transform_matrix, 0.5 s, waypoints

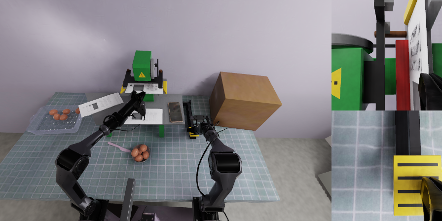R 416 -289 85, 47 1 -88, 2 -100 -1, 0. L 527 51 308, 87 -50 0, 0 0 -100, 2. Camera -69 -65 893, 63 -2 -78, 0 -100 3
right matrix: 0.885 0.020 0.466 0.416 0.015 -1.000 0.014 -0.289 0.466 -0.006 -0.885 0.085; gripper: 0.000
left matrix: -0.500 0.003 0.866 0.527 -0.866 -0.001 -0.500 0.051 -0.001 -1.000 0.003 0.308; gripper: 0.002

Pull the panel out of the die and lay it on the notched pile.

right matrix: 0.885 0.021 0.465 0.416 0.016 -1.000 0.014 -0.289 0.465 -0.005 -0.885 0.085
left matrix: -0.507 0.003 0.862 0.390 -0.862 -0.001 -0.507 0.050 -0.001 -1.000 0.003 0.296; gripper: 0.000
